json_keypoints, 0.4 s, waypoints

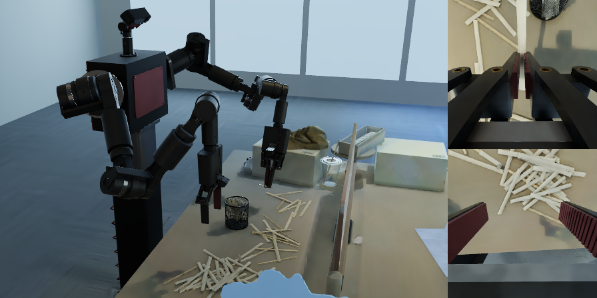R 446 -434 181, 0 2 -100, -1 -100 -2, 86. L 503 7 112, -3 -41 -91, -100 10 -1, 6. Camera 943 -1675 885, -32 88 -34, 94 35 0
{"right": {"points": [445.6, -436.3, 301.2, 446.5, -381.0, 182.4, 445.3, -486.5, 180.1]}, "left": {"points": [507.0, 55.8, 221.2, 490.2, 7.9, 111.8, 515.6, 5.5, 111.9]}}

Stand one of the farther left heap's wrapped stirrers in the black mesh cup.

{"right": {"points": [445.7, -436.4, 301.3, 446.6, -381.1, 182.4, 445.3, -486.6, 180.2]}, "left": {"points": [475.0, 7.0, 254.9, 457.8, -67.6, 161.8, 479.6, -69.6, 161.9]}}
